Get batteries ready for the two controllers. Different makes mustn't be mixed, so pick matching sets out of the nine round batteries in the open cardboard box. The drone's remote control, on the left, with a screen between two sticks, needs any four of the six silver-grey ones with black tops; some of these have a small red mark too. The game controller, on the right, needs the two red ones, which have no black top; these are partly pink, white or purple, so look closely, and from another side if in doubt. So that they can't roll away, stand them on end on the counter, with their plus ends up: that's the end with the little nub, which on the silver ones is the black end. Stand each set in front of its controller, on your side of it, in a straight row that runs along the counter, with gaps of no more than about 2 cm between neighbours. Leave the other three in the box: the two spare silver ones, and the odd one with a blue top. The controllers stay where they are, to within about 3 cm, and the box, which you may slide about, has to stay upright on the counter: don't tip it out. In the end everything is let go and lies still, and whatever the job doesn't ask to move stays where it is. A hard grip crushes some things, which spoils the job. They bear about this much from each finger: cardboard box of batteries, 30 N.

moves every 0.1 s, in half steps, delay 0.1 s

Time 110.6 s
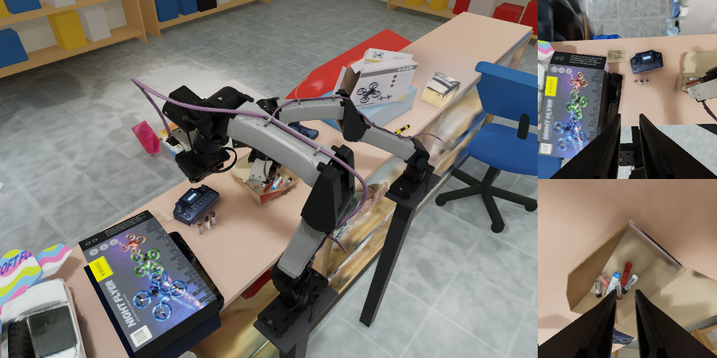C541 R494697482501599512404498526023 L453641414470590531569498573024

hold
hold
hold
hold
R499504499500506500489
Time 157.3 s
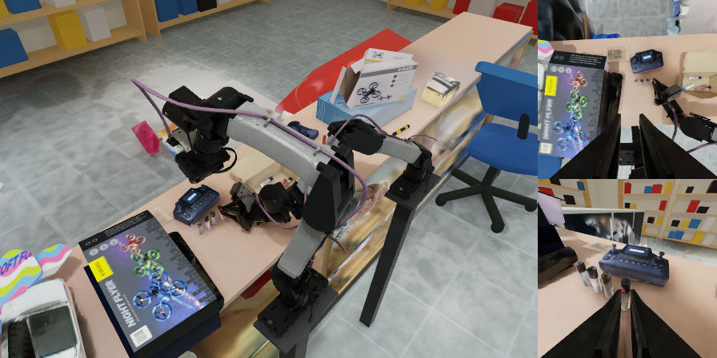C541 R459705448407522529528495596011 L453641414470590531569498573023

R497478494494502511490
R497484497497502508490
R497490500
R499496501
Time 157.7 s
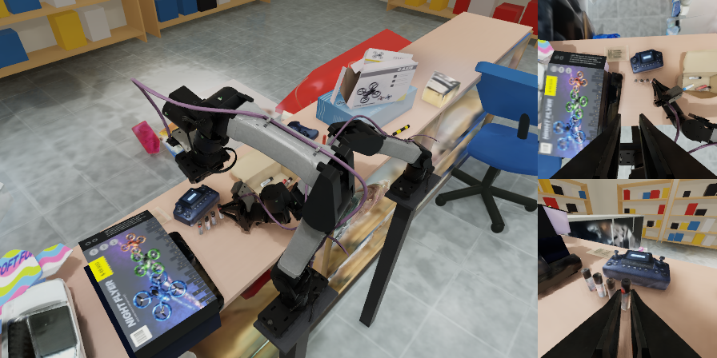C541 R459702447406517529529498596011 L453641414470590531569498573023

hold
R501504501
R501504501
R501504501
R501504499
R501504501
R501504501
R501504501
R501504499
R501504501
R501504501
R501504501
R500504500
R500504500
hold
R501508501
R503512503500500497490
R503516503
R504520504499500496490
R504522504
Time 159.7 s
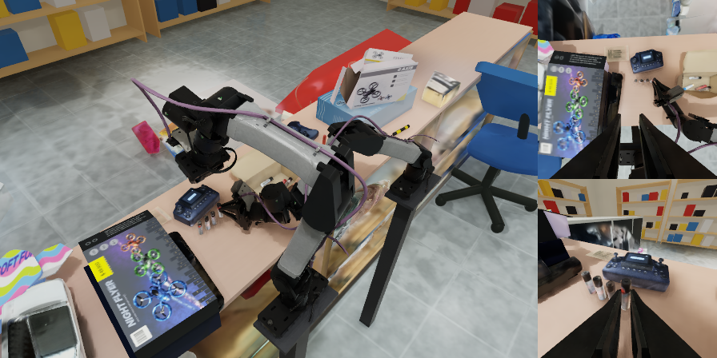C541 R459702447406517529529499596011 L453641414470590531569498573023

R503522503
R501520501
R501520501
R501516501
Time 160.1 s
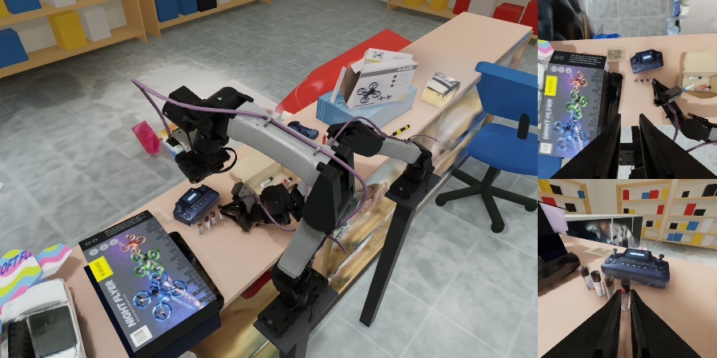C541 R459704447406518529529497596011 L453641414470590531569498573023

R500512500
R499508501
R499510501
R500510500
R499510501
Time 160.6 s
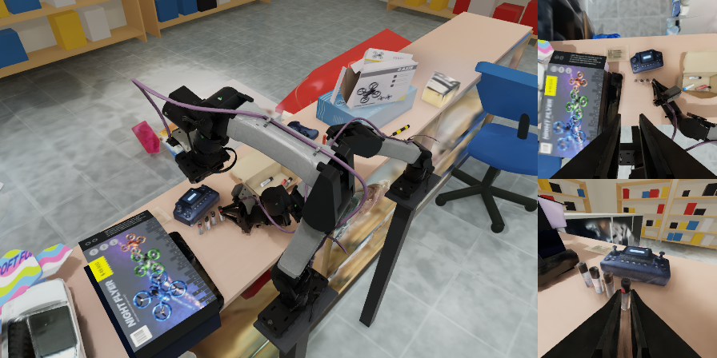C541 R459705447406518529529497596011 L453641414470590531569498573023

R499510501
R499510501
R500510500
R500508500
R499508501
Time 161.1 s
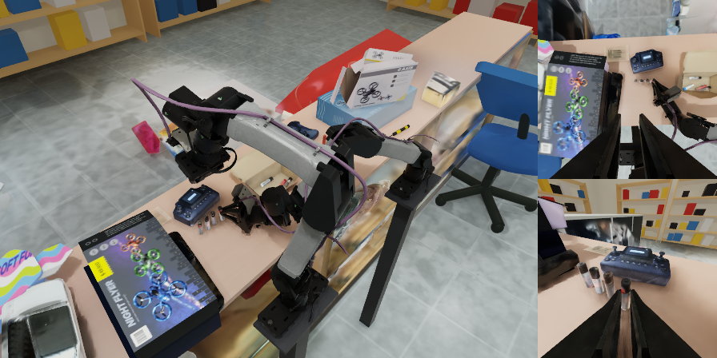C541 R459705447406518529529498596011 L453641414470590531569498573023

R500508500
R500508500
R500508500
R500508500
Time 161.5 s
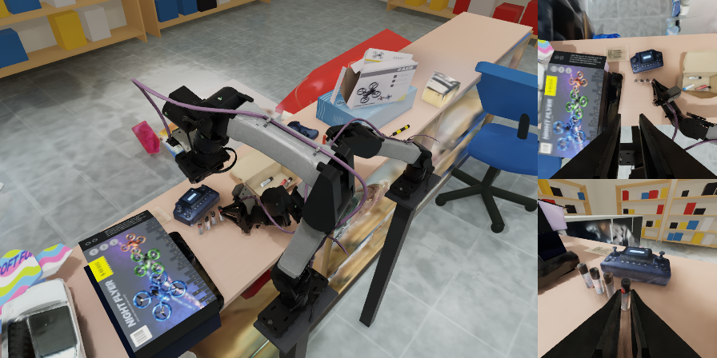C541 R459706447406517529530499596011 L453641414470590531569498573023

R500508500
R501508499
R501508501
R503508500
R501508501
R503508500
R501508501
R500500500500500500490
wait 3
R500500500501500499490
R500500500503500497490
R500500500503500497514
R500500500503500497513
R500498500503500497511
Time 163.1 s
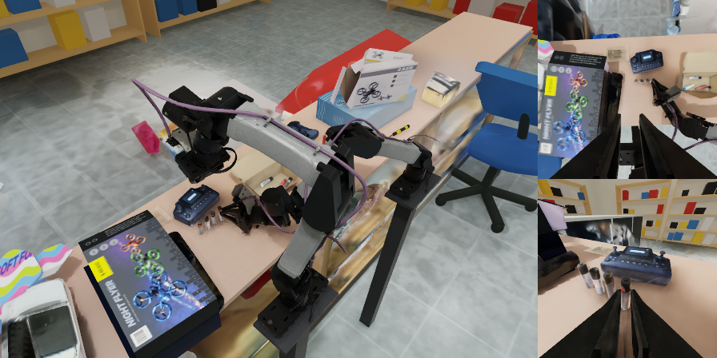C541 R459707447406519529529498596017 L453641414470590531569498573023

R496482499
R493470499497500508500
R493472499497500508500
R501468496497500508500
R507464493497500508500
R516456493497500508500
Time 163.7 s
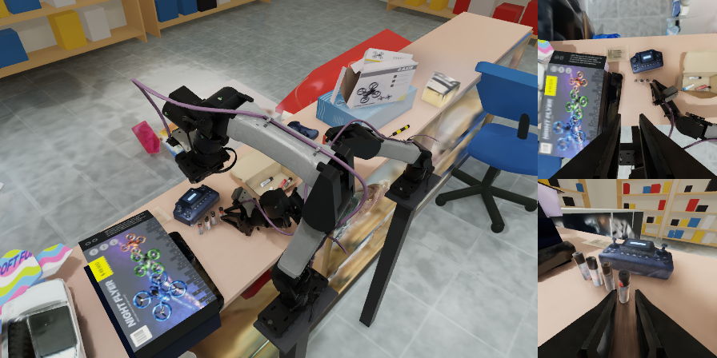C541 R460709447407521529529497596023 L453641414470590531569498573023

R524448490497500506500
R534428495497500506500
R538406499496502507500
R538400510484512504500
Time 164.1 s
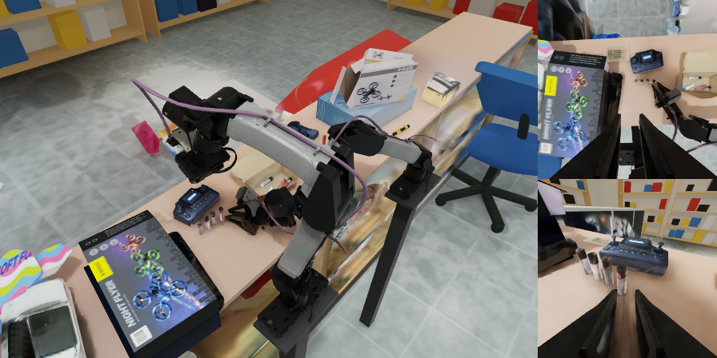C541 R464708447407523528528495596023 L453641414470590531569498573023

R535404522473524501500
R536426529465534495500
R541452533462538490500
R545474537461540485500
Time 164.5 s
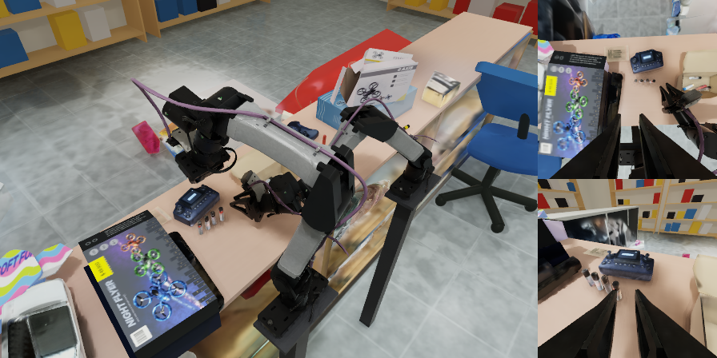C541 R469696449410527533536505593023 L453641414470590531569498573023

R545480540459542484500
R543470541459542487500
R543462544458544488500
R545460549461544488500
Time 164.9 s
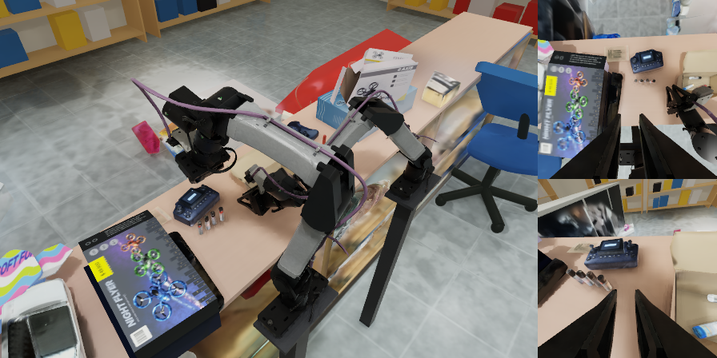C541 R475697453420544541552516584023 L453641414470590531569498573023

R548464551461544488500
R549472559461544485500
R550476560459544484500
R550476557459544484500
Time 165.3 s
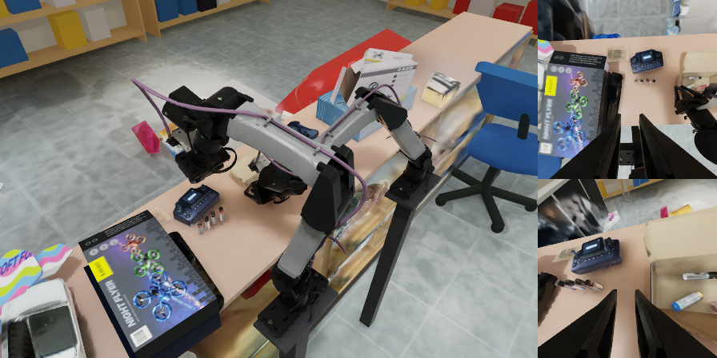C541 R480695458433558546568524569023 L453641414470590531569498573023

R550474554458542485500
R552474553458542485500
R553474551458540485500
R550476549459540484500
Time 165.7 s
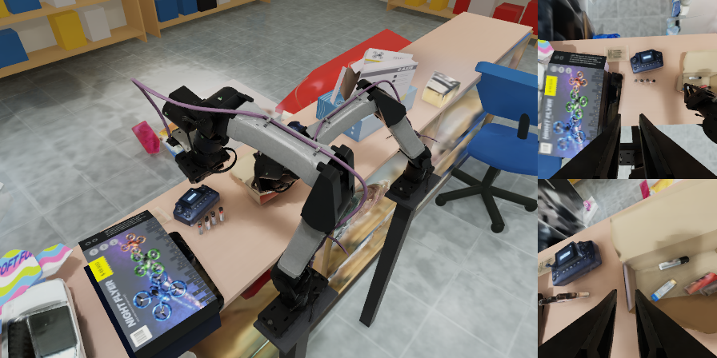C541 R486695465448573545583528549023 L453641414470590531569498573023

R550476546459540484500
R548478543461540485500
R549478542459540484500
R549478539459540484496
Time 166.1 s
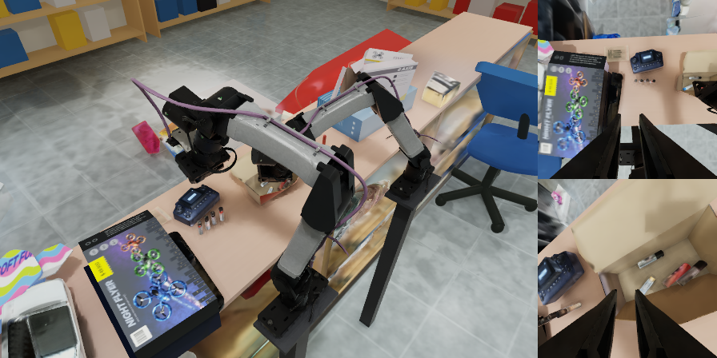C541 R491696472464585538592527527023 L453641414470590531569498573023

R546476536461540485500
R545478534461538485500
R545480532461538483500
R542480529461538483500
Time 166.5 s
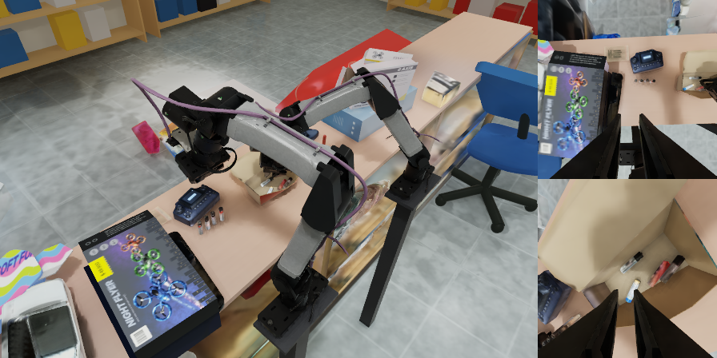C541 R495696478477594527597522504019 L453641414470590531569498573023

R539482526461538483500
R539492520461538480500
R541500516462536478500
R535504507472526480500
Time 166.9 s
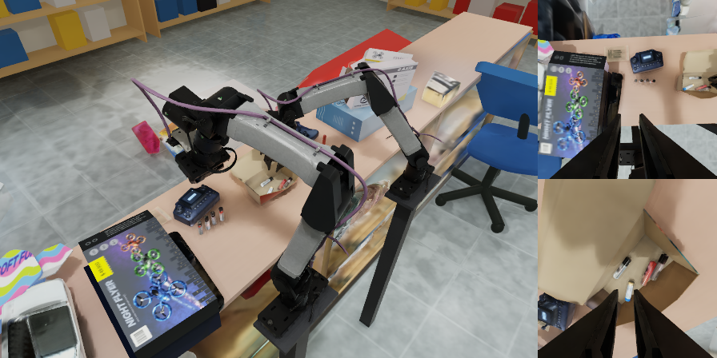C541 R498694483486598511597516483019 L453641414470590531569498573023

R535514505473524478500
R534518503472524477500
R530514505476524479500
R528514509476526479500
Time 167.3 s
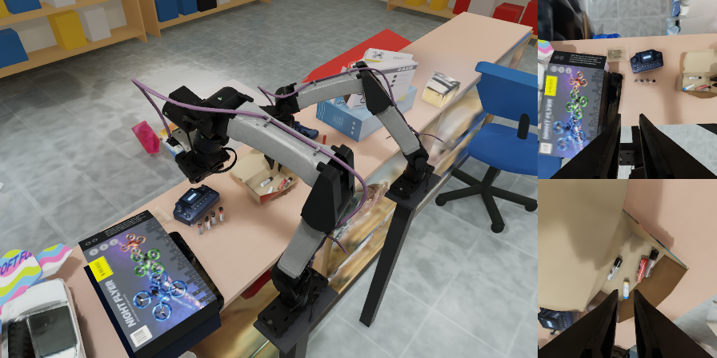C541 R500694484493600498595506470019 L453641414470590531569498573023

R528514506475526480500
R528516503473526478500
R525512503480520480500
R521506499487514484500
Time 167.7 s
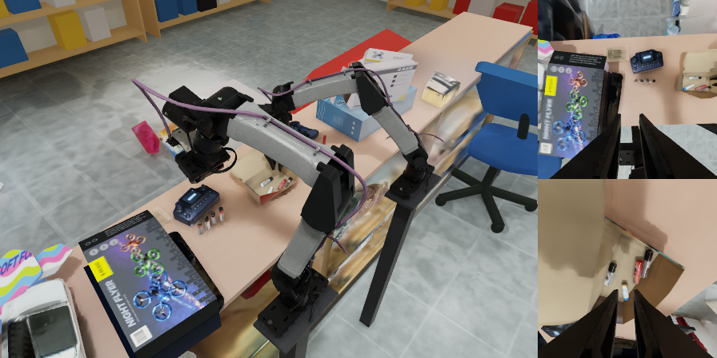C541 R500696486498599487592497460019 L453641414470590531569498573023

R521502496493508487500
R521500496497506489500
R521500499499504490500
R520500500499504490500
